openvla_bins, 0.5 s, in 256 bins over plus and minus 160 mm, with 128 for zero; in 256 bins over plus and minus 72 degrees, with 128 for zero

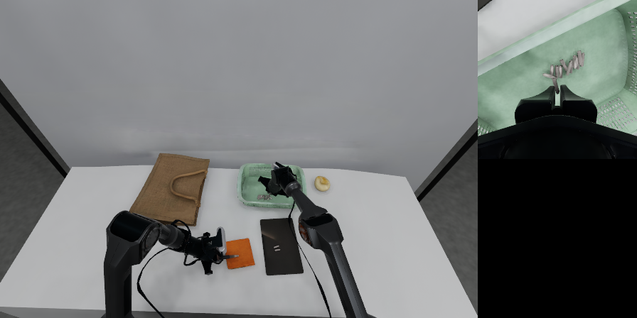R 142 144 1130, -8 40 91, -87 -48 13, 5. L -72 366 950, 54 49 69, -13 -75 64, 13. Camera 989, -2 -67 -74

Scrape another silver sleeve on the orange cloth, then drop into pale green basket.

128 129 128 128 128 128 42 128 128 128 128 128 128 0
